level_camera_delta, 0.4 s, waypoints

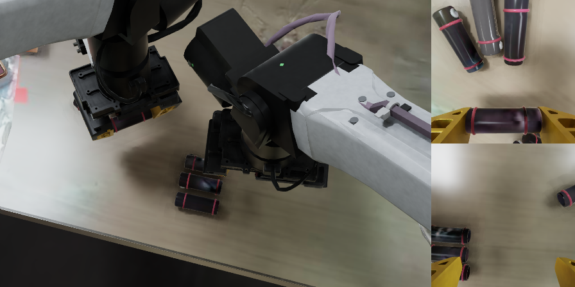R 84 638 258, 7 98 18, 99 -5 -12, 75. L -73 650 317, -1 100 -4, 90 3 43, 50. Camera 703, 4 92 40, 100 -4 0

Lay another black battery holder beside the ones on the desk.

R548484521497486503499 L509487480509513502492
